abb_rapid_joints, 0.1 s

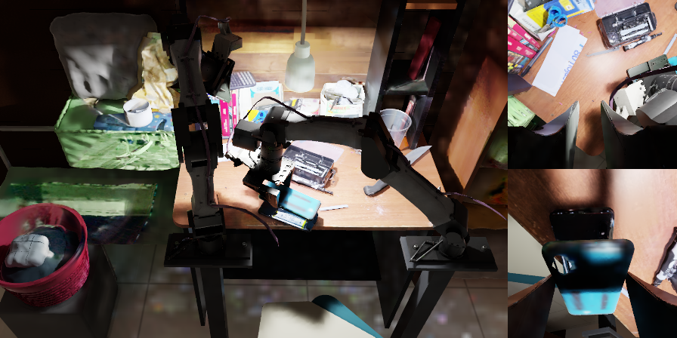R joints 71 144 137 -79 1 7, 148 130 65, 4 5 -100, 90 -44 1, 78. L joints 12 83 97 -82 41 49, 285 278 297, 41 -58 -70, -74 -66 12, 24. Camera -697 184 1033, 70 1 -72, 2 -100 0
T_ROB_R: MoveAbsJ [71.4,144.2,136.6,-78.7,1.1,7.1], vmax, fine, tool0;
T_ROB_R: g_MoveTo 77.8;
T_ROB_L: MoveAbsJ [12.1,83.2,97.0,-82.1,41.2,49.2], vmax, fine, tool0;
T_ROB_L: g_MoveTo 23.9;

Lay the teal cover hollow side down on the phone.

T_ROB_R: MoveAbsJ [71.3,144.2,135.7,-78.4,1.1,7.1], vmax, fine, tool0;
T_ROB_R: g_MoveTo 66.9;
T_ROB_L: g_MoveTo 24.2;
